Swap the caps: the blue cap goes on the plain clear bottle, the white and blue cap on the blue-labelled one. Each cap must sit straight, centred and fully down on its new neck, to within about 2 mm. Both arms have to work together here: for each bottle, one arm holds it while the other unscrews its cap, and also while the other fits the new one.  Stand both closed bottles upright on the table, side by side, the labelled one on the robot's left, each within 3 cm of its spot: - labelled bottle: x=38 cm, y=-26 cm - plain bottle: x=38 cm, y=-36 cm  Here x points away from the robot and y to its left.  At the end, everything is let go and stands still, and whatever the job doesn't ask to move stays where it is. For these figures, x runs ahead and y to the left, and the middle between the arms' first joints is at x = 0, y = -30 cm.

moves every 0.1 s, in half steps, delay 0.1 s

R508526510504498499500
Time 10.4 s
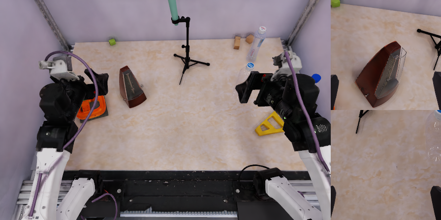C562 R561661362476536590596524516088 L435658372513511599596473490088

R517554519509496496500
R518556522511496496500
R515546527518492493500
R512526533530488493500
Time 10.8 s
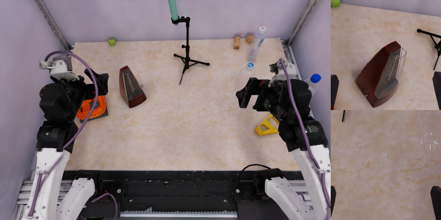C562 R564675363478541589596523513088 L435658372513511599596473490088

R517534540534486492500
R512526533528488493500
R510520536530486491500
R509516538534484490500
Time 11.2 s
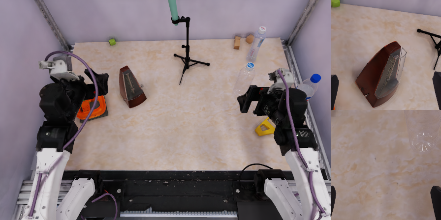C562 R568686367477536590597521516088 L435658372513511599596473490088

R517538542534484490500
R514526535528488491500
R512520537530486489500
R511518541535484488500
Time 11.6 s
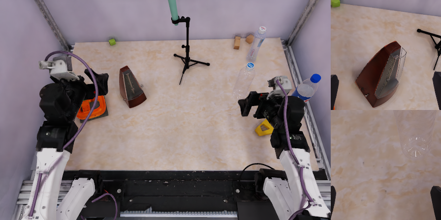C562 R571696370476532592596519519088 L435658372513511599596473490088

R517536542535486486500
R516522533533488488500
R514510537537486486500
R515504539539486485500
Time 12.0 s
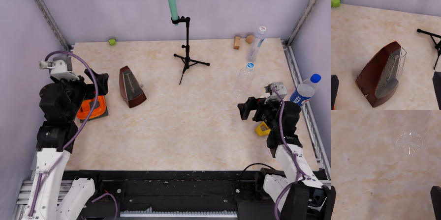C562 R574709374473529592596516523088 L435658372513511599596473490088

R517510540539488485500
R514510535537488486500
R507482528535490486500
R509462530539490485500
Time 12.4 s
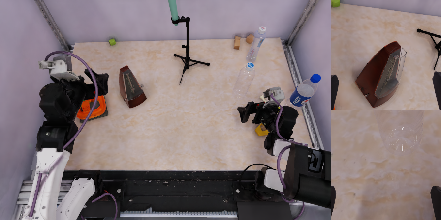C562 R577719377471526592595515526088 L435658372513511599596473490088

R508462526537492486500
R509484520529492487500
R508496514522494490500
R506486513522494490500
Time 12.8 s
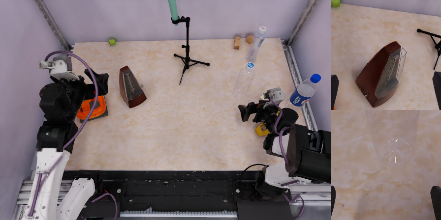C562 R578720380470519593595510529088 L435658372513511599596473490088

R505480515522494490500
R506482513520494489500
R506488511518494489500
R506490511518496491500
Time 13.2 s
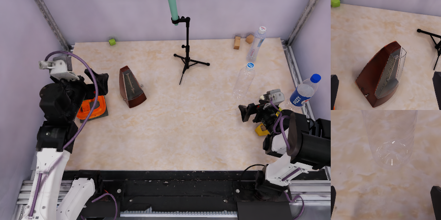C562 R579722381469516594595507531088 L435658372513511598596473490088

R504484509516496491500
R503478509516496493500
R501474506514496492500
R501476506514496492500
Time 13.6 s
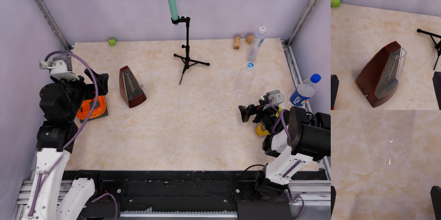C562 R579722382468514594595506531088 L435658372513511598596473490088

R501480504511498494500
R501480504511498494500
R501484504509498494500
R502490502505498495500
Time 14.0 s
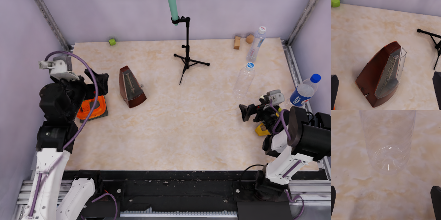C562 R579721382468511594595503532088 L435658372513511598596473490088

R502496502
hold
hold
hold
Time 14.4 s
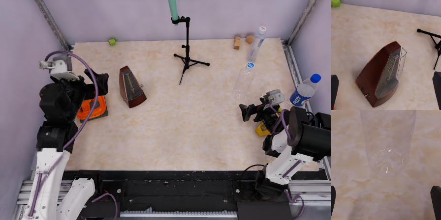C562 R579720382467510594594501533088 L435658372513511598596473490088

R495508526
R489516549502500502500
R485522574
R478524586504502503500
R478512586506506503500
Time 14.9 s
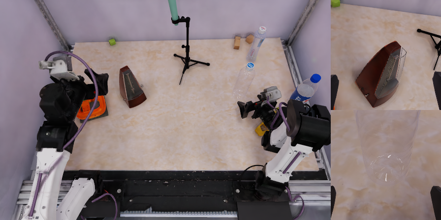C562 R577724390464511593593501536088 L435658372513511598596473490088

R480502586508508503500
R481502582505508505500 L515500497501508508461
R480502580503508507500 L528500493499516514461
R486508552499508506500 L547500488499526526472
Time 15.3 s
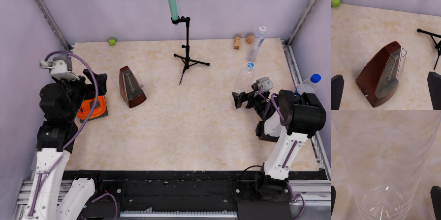C562 R574723402464506593593498536088 L435658372514511598596474490064

R493512527495508507500 L560500482500534533500
R499520508491508506500 L569494480501538539500
R499522504491506506500 L571486480505540540500
R497520504491506506460 L569478480507542540500
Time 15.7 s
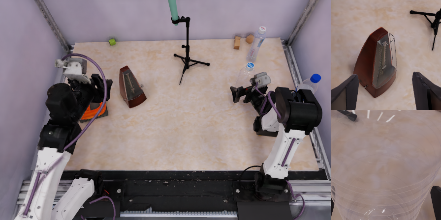C562 R573722406465504594594496535088 L445662370528518594596489473049

R497520504491504506460 L567474480507542540500
R497518504491504506460 L567476478507542542500
R498514502493502505460 L569478478507542542500
R498514500493502503460 L567482476507542542500
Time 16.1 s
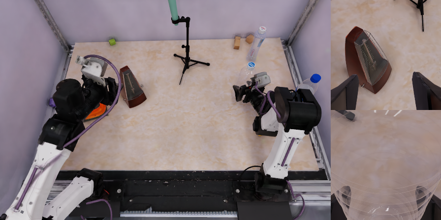C562 R573723407467505594594499533060 L454661367541523588590505457049

R498514498493500503460 L563484477505540540500
R495484495494498501490 L561484478505538540500
R491454492496498499490 L558482480505538538500
R492450490 L542482483507528530500
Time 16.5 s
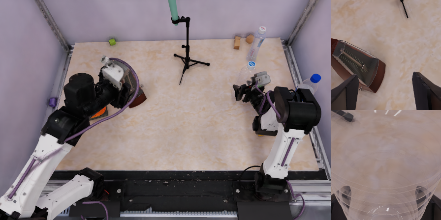C562 R573723407468507594595501532060 L466661364555533576574523437049

R471440479504496487490 L533484486506524525500
R453438465514494476490 L533484486506524525500
R443446457516492470490 L535480486506524523500
R439444452523490463490 L541478487506526525500
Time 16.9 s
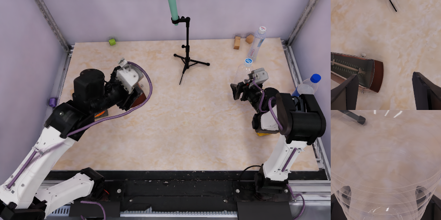C562 R565717403464510593593497536060 L473662362560541569561532428049

R445442456528492458490 L541482485505526527500
R453448457527496460490 L537480486506524525500
R449448456530496459490 L539484487506526525500
R451446457532496457490 L537486484505526527500
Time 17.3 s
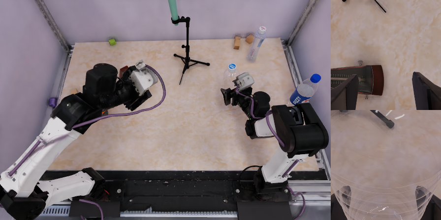C562 R554713397459509591589481542060 L479662360563548561546539420049

R458448460529496461490 L535484486506524525500
R456448460530496459490 L537484484506526525500
R455448459532498459490 L537486484503526527500
R456454460529498463490 L533486486504524525500
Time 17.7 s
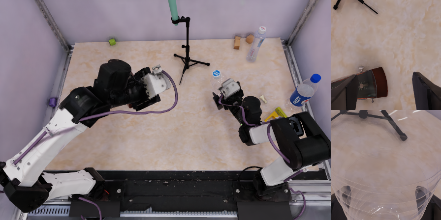C562 R543708390455508589581462545060 L486662358564556553530545416049

R455456457529498461490 L537488486504526525500
R459454458529498461490 L537492484503526527500
R462454461529500463490 L533490484504524525500
R466456463526500466490 L541494487504526525500
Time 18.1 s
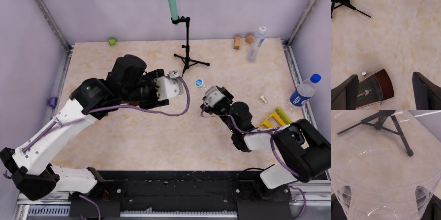C562 R532704383450508586570445546060 L493662356563564544513548413049

R477460471524502470490 L539500489502524525500
R482460476523502474490 L538500491502522523500
R494458489522502482490 L526498492503516517500
R502458498520504489490 L517502497502510511500
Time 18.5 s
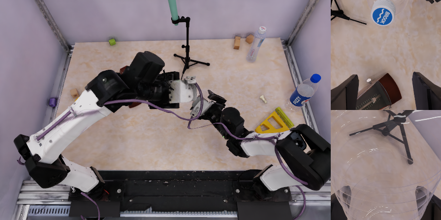C562 R526704378449512585560433545060 L500664355560571537497548412049

R509456506517504497490 L510500502503506505500
R507454505516504501490 L513498504
R503454505516502503490 L517500507
R501450504517500505490 L519502507
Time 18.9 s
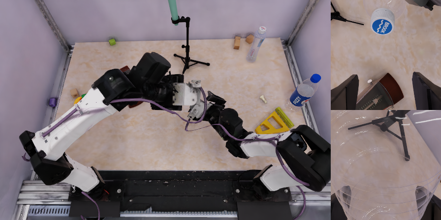C562 R528705378451513586558431543060 L500665356558573536494548412049

R499454504515500505490 L521502508
R499464504513500504490 L523504508
R497474504509500506490 L521506508
R497484504506500503490 L517506505
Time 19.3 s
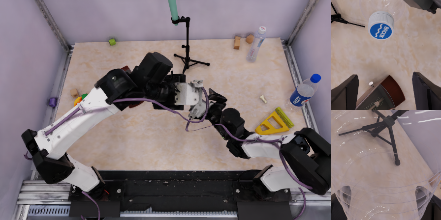C562 R528700378451508587558429540060 L502666356559572536494549413049

R498492502 L513504504
L512502502
L510500502
L510500502
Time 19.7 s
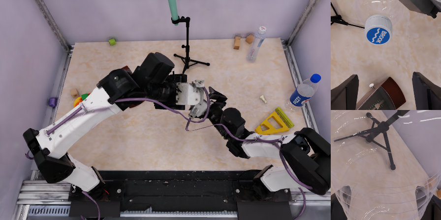C562 R528698378451506587559429538060 L502666357559572537494549413049

R500504500 L508500499
R500504500 L508502499
R500504500 L506500501
hold
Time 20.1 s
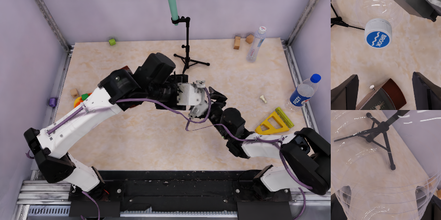C562 R528698378451506587559429538060 L503667357559572536494549413049

R500504500
hold
hold
hold
L508504512500500500513
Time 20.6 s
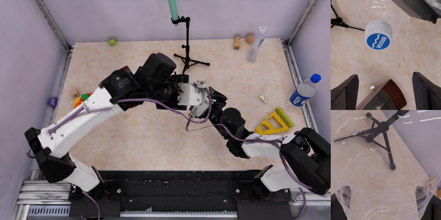C562 R528698378451506587559429538060 L504667357559572536494549413049

L518510524500500500513
L527520531500500500510
L531522532
L526508525
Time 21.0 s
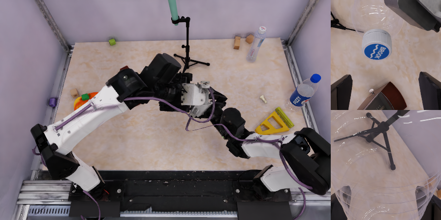C562 R528698378451506587559429538060 L507672359557574535492548412062

L521502520503500494500
L518502515
L516506513
L514512513
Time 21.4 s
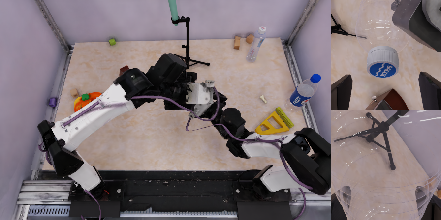C562 R528698378451506587559429538060 L510673361559573536493549413062

L510510510
L509512508
L509514508
L509516508
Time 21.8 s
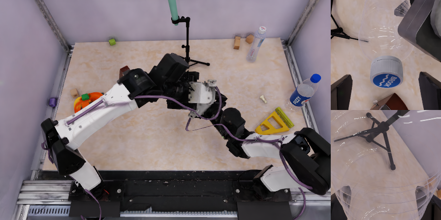C562 R528698378451506587559429538060 L512674363559572536493549413062

L505514507
L503510505
L499504504
L498504502
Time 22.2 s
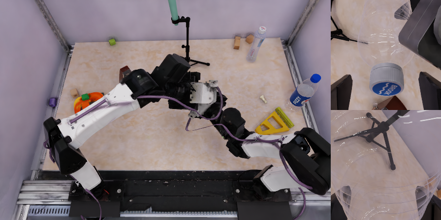C562 R528699378451506587559429538060 L513675364559572536493549413062

L498504502
L498504502
L498502502
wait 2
L500502500500500500460
L500502498500500500460
L500502498500500500460
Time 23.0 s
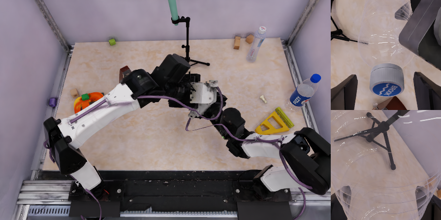C562 R528699378451506587559429538060 L513676364559572536493549413030

L500500500500500500471
L498500500500500500472
L498498500500500500472
L500498500489488494490
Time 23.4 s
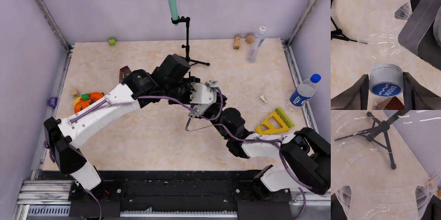C562 R528699378451506587559429538060 L513676364559572536493549413029

L500498500480476488490
L500496502471466483490
L500494502463460477490
R500494500 L500492502462458475490
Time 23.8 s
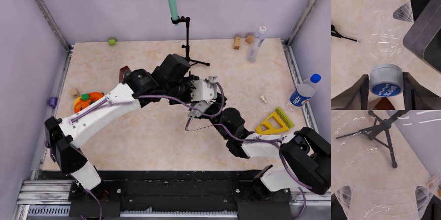C562 R528700378451507587559429539060 L513676364558572537506542409029

R498492500 L498490502460456474490
R498492500 L498490502460456474490
R500492500 L498488500458454474490
R498492500 L498488500458454474490
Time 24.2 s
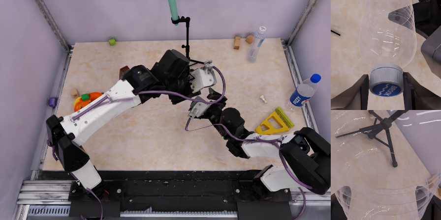C562 R528700378452508587558429539060 L513676364559572537528524407029

R498492500 L498488500458454474490
R498494500 L496490499460456474490
R498494500 L496490499460456474490
R500494500 L496490499460456476490
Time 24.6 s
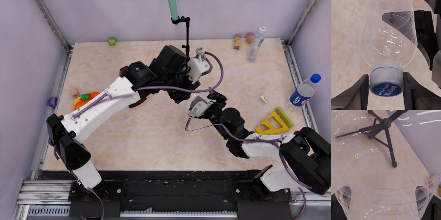C562 R528700378451507587559429539060 L512676365559572537547507412029

R500494500 L496490499458456476490
R500494500 L496490499458456476490
R500496500 L496492499458456476490
R500496500 L496492499460456476490
